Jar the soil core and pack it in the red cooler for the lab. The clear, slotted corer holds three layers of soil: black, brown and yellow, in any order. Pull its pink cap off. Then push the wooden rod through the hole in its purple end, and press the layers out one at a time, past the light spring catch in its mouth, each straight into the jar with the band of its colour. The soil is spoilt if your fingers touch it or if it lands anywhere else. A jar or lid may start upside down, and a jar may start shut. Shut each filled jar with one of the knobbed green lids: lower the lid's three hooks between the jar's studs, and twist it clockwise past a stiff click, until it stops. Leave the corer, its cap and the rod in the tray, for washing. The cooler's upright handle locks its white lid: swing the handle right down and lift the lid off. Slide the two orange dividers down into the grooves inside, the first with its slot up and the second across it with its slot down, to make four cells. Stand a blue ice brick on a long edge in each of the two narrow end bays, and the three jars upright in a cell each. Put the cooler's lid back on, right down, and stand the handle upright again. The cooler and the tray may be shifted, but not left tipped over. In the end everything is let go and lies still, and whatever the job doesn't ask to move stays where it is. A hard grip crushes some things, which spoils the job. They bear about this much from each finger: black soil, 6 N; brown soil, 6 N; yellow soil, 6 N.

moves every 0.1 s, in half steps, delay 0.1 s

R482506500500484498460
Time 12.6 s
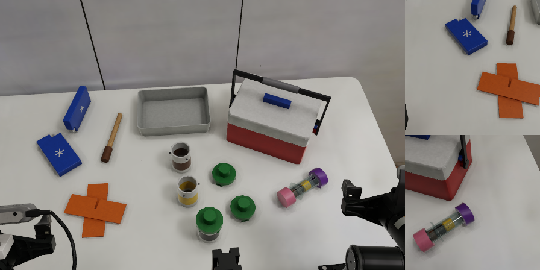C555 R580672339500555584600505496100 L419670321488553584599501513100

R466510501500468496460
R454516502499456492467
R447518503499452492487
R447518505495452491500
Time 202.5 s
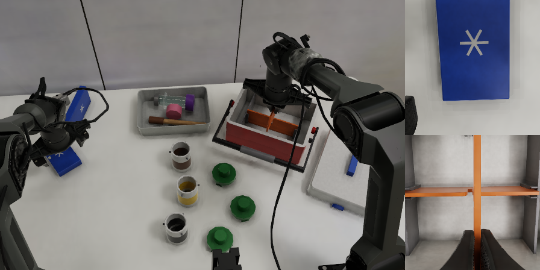C555 R547704412510598519591499459004 L411719387483597519577501564086

R497508510510498499498
R492516503516498496498
R490520503519498494498
R490514503518498496498
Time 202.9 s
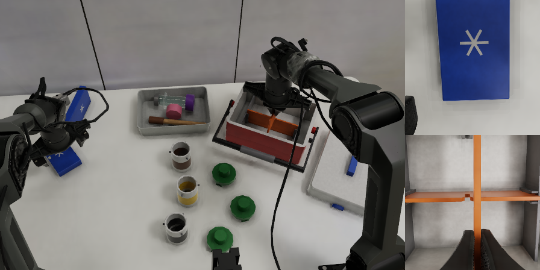C555 R547708412513597523591497460004 L411719387483597519577501564086

R492508503518498500498
R492502503514498501498
R492500503510498501498
R492502501508498501498
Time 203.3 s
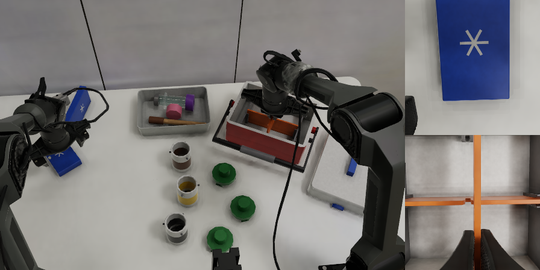C555 R546711412515595528591498459004 L411719387483597519577501564086

R492506501508496503498
R492506501506496503498
R492500501506496503498
R492496501
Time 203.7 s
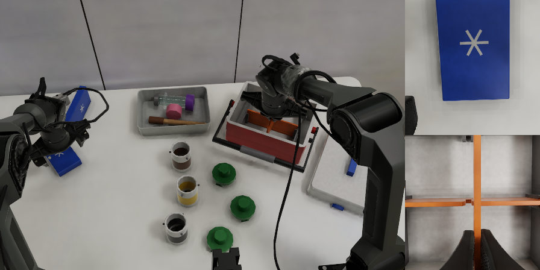C555 R546712412515594529592498460004 L411719387483597519577501564086

R494496501
R494494501
R494494501
R494494501
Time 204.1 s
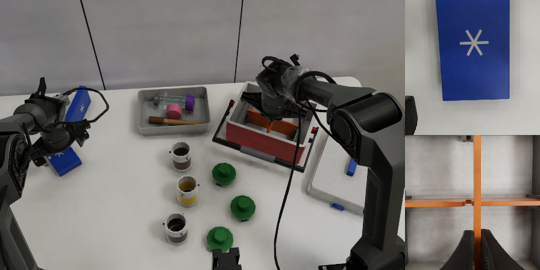C555 R546713412514594530592499460004 L411719387483597519577501564086

R496494502
R496494502
hold
hold
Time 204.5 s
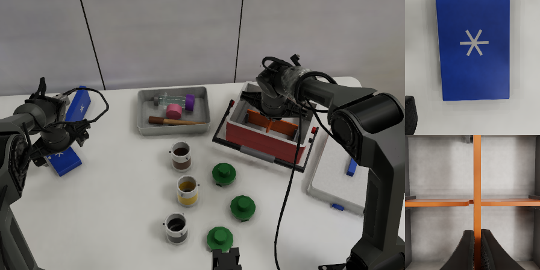C555 R546712412514594531592500461004 L411719387483597519577501564086

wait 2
R498504500
R498508502
R498520502
R500532502
R500544502
R500550500
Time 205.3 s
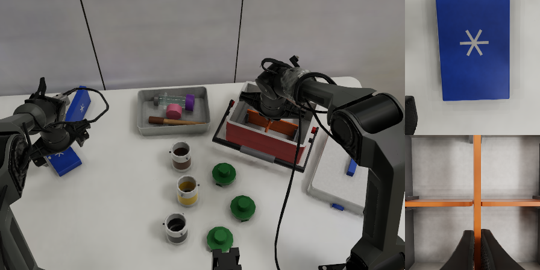C555 R545713412513594532592501461004 L411719387483597519577501564086

R500550500
R500546500
R500540500
R500534500
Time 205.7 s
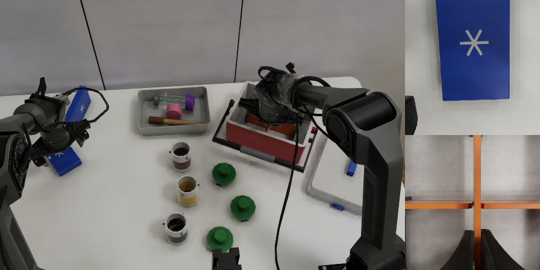C555 R545719412513594533592501461004 L411719387483597519577501564086

R500532500
R500532500
R500534500
R500528498
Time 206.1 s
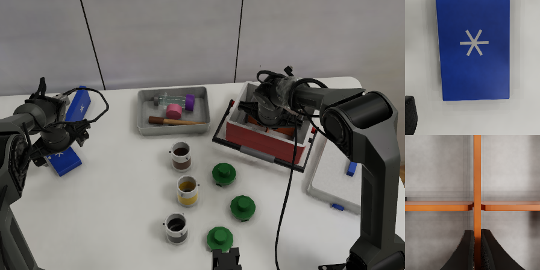C555 R545722412513594532592500461004 L411719387483597519577501564086

R500522500
R500516500
R500516498
R500514498
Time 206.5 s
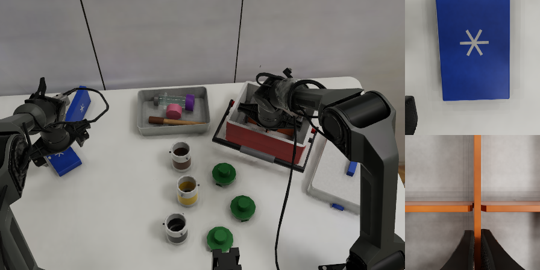C555 R545723412513594532592500461004 L411719387483597519577501564086

R500514498
R500512498
R500512500
R500512500
R500506500498500500515
R500500500498500500515
R499484494498500500511 L504502496509500509500
R499466490 L507502495519500514500
R499464490 L506500497519500514500
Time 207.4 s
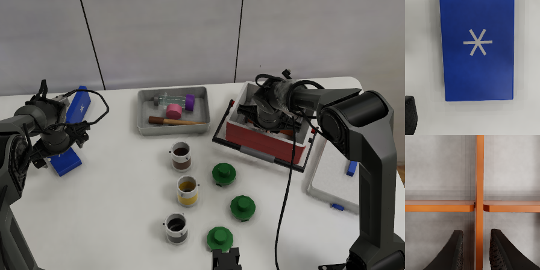C555 R544724412513594532592501462018 L411720386479596521576502564086

R501460490 L508492505517500510500
R501460488 L507488507515500507500
R501460488 L508490505513500507500
R501462490 L508490503511500507500
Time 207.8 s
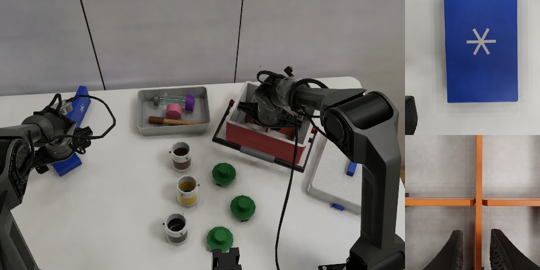C555 R544721412512594532592501461018 L411720385474593528576502565086

R499464490 L506490503510502505500
R499464490 L506490503510502505500
R501470492 L508492503513502509500
R503476494 L510492501519500512500
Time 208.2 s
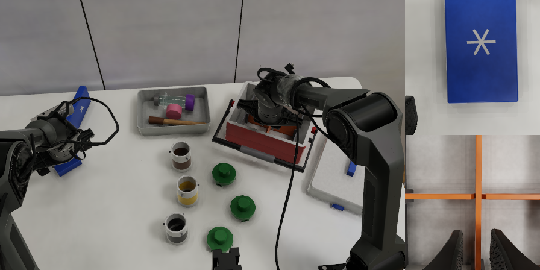C555 R544717411513594532592501461018 L412721385471590532577502564086

R503480494 L508492501515500509500
R503482494 L506490505512500505500
R503482494 L503488506506500501500
R500484496 L504490504
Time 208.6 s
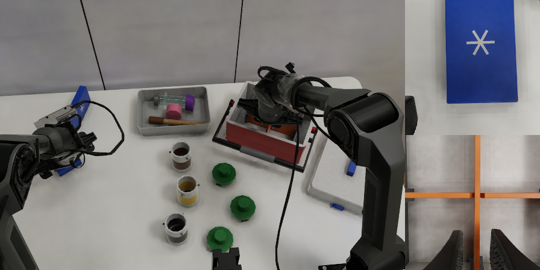C555 R544716411513594532592501461018 L412721385467587537576502564086

R500490498 L504490504
R500496498 L504490504
L504492502
L504496502
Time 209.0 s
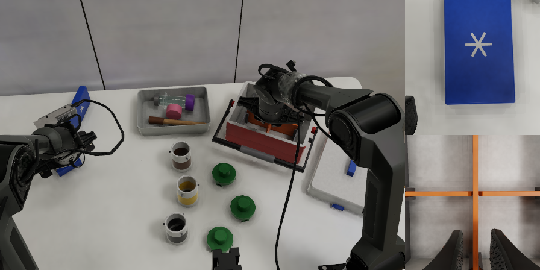C555 R544715410513594532592501461018 L412720385467586538577501564086

hold
hold
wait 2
L495522508
L491540513
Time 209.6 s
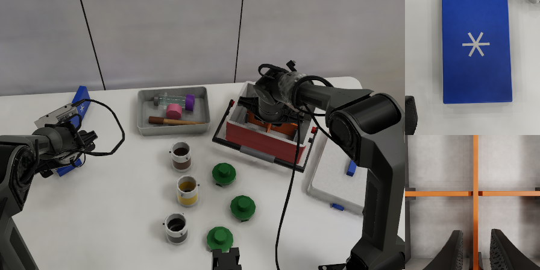C555 R544715410513594532592501461018 L413720385467586538576500565086

L489552515
L489544511
L487536511
L485530511
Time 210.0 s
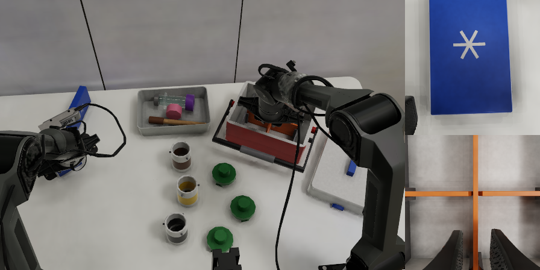C555 R544715410513594532592501461018 L413727387468586539577499564086

L485528511
L487524511
L487522511
L487520509
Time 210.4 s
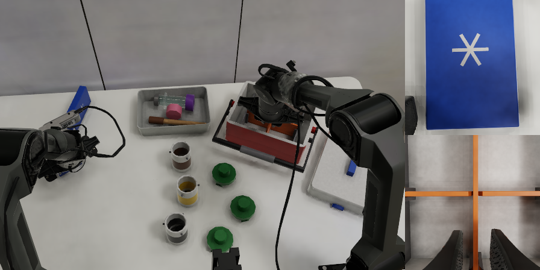C555 R544715410513594532592501461018 L412730388468587539577499564086

L487520509
L487520509
L489516505
L492510503
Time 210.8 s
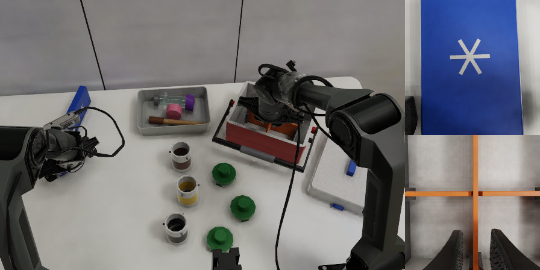C555 R544715410513594532592501461018 L410733390468587539577499564086

L494506501
L494506501
L494506501
L492506499
L494506499
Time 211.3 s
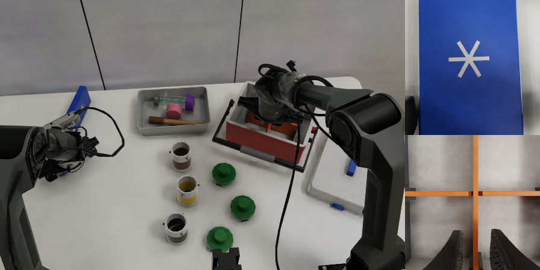C555 R544715410513594532592501461018 L410733390468587539577500564086

L496504500
hold
hold
hold
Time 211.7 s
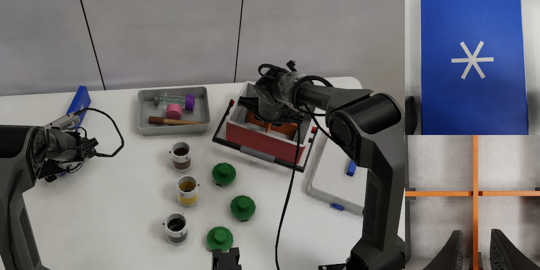C555 R544715410513594532592501461018 L410733390468587539577500564086

R500500500500500500523 L498500500500500500460
R500500500500500500523 L500500500500500500460
R500500500500500500511 L500500500500500500460
L500500500500500500460
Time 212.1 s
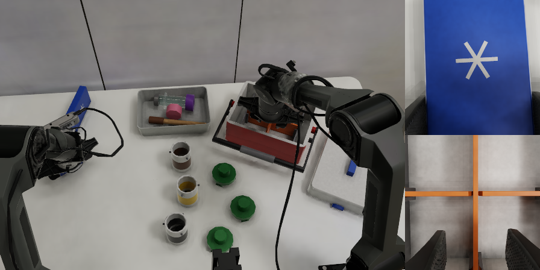C555 R544715410513594532592501461041 L410733390468587539577500564066

L500500500500500500460
L500500500500500500460
R484462495499496514500 L500462500
R471422489497492530500 L500426500
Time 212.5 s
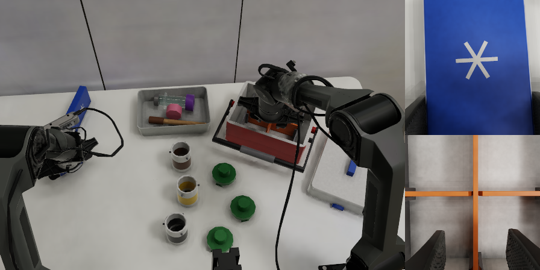C555 R544714410512594532592502461041 L410733390468587538577500564066

R461394486496488540500 L502390500
R459382488496488544500 L500366504
R461380488496488544500 L520370500503506492490
R459382486496488544500 L546380498502514482490
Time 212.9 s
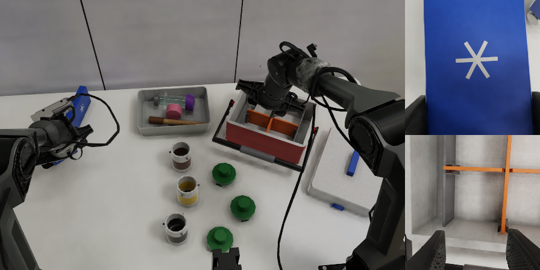C555 R536695407487595529591523466041 L410715390469587538576499565066

R446396481496488546500 L579392497501522470490
R434408478498486546500 L599398499501528464490
R426450475496488540500 L606422500503528464490
R424486477497490536500 L606444502505526468490
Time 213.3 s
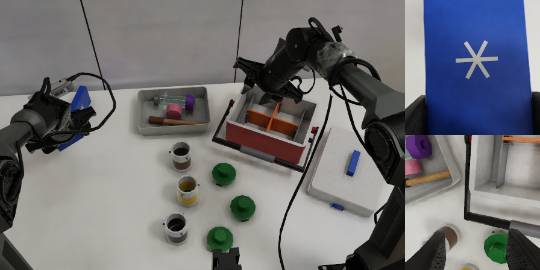C555 R526681403462589525585544471041 L422701389489591539582486556066

R424510479499492532500 L602460504507522471490
R449510489500494522500 L598468503507522471490
R472502499503498512500 L600472505509522471490
R489498507504500504500 L602472508509520471490
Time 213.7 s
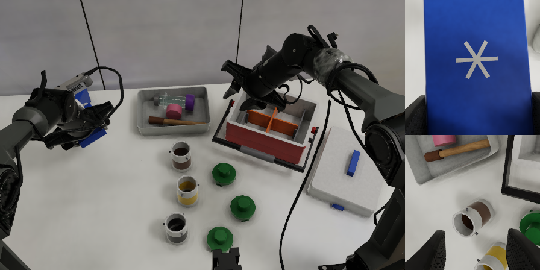C555 R517682399450584521580554474041 L437699388508592538584474547066

R497500510 L604474508511520471490
R499500510 L601474512511520471490
R499500510 L601476512511520471490
R499500508 L569480513510512481490
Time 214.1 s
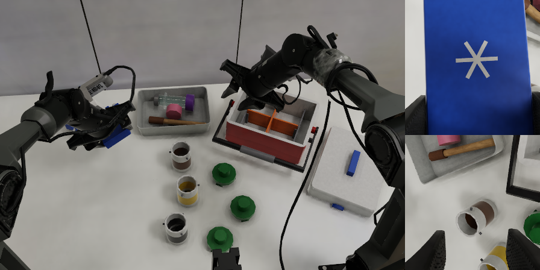C555 R517682400450584522579555474041 L451698387523590537583462540066

R500502504 L571480515510512481490
L579480515510514477490
L593480515513518473490
L599478511511518471490
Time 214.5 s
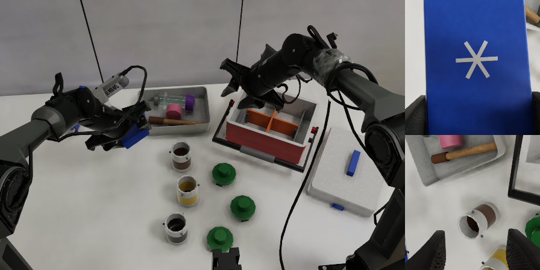C555 R517681401449583523579555474041 L465698387538586534581451533066

L601478512511518471490
L599476511511516469490
L599476511511516469490
L599476511511516471490
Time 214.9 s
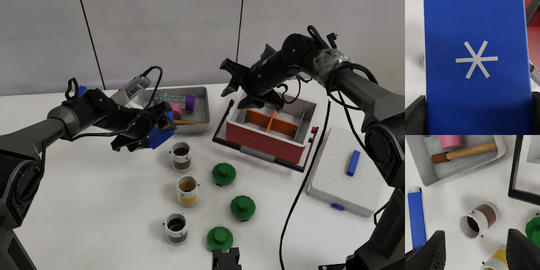C555 R517681400449583523579556474041 L478698387553579531576440526066

L593476511511516473490
L567476510510510479490
L558476507508510481490
L552476507508508483490
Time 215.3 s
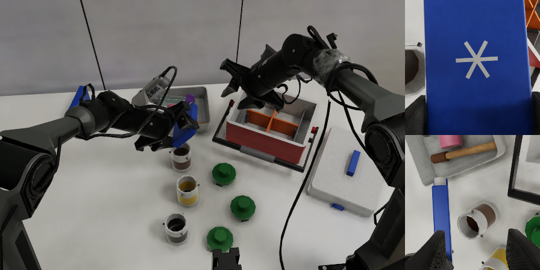C555 R517682400449583523579555474041 L492698388565571528568429519066

L552478505507510485490
L548478503505510486490
L540478500505508486490
L534478499505508488490
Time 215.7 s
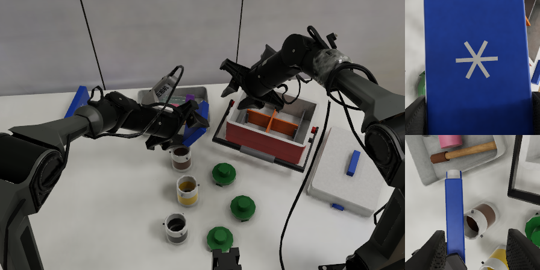C555 R517682400449583523579555474041 L497698389569567527565426516066

L532478499505506488490
L532476499505506488490
L532476499505506488490
L532476499505508488490
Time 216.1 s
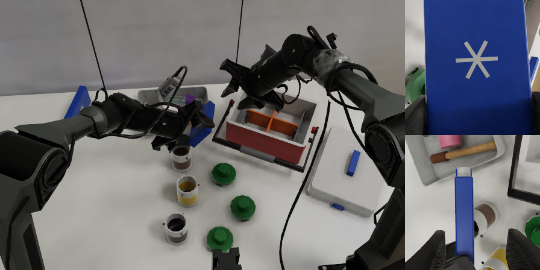C555 R517682400449583523579555474041 L500698389572564526563424515066

L524476500507506491490
L518476500507504493490
L514478499505504494490
L514478499505504494490
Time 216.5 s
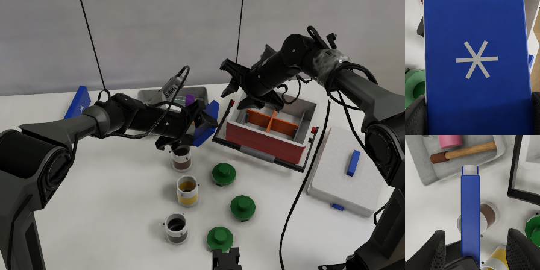C555 R517682400449583523579555474041 L502698389574563525561422514066

L512478499505504494490
L512478499504504496490
L510480499504502496490
L508484499
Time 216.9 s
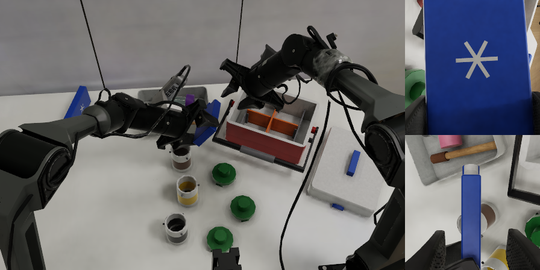C555 R517682400449583523579555474041 L503697389575562525561422513066

L504488498
L500490500
L500494500
hold
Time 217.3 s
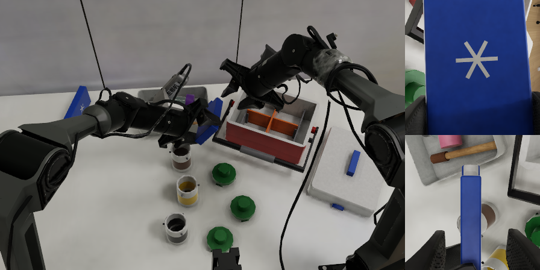C555 R517682400449583523579555474041 L504695389575561525560421512066

hold
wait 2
R487516511498500500500
R476528518496498500500
R472532523
